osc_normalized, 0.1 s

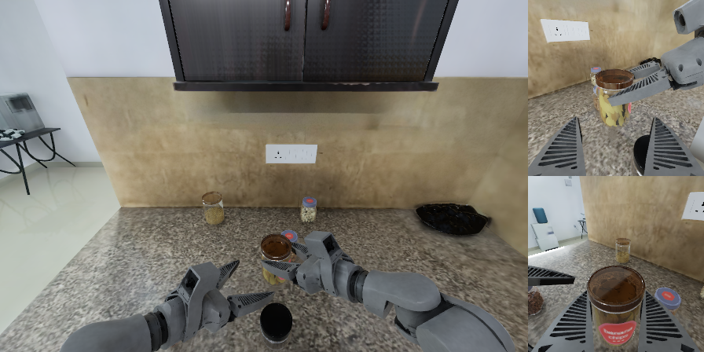R 309 -7 182, 66 60 -44, 67 -74 0, 86. L 241 61 169, 66 -62 -42, -68 -73 0, 118. Base. Camera -105 28 675, 87 1 -50, 1 -100 0

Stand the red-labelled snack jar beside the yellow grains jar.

[0.000, 0.000, 0.000, 0.000, 0.000, 0.000, -0.27, 0.060, -0.079, -0.065, -0.002, 0.009, -0.005, -1.00, 0.000, 0.000, 0.000]
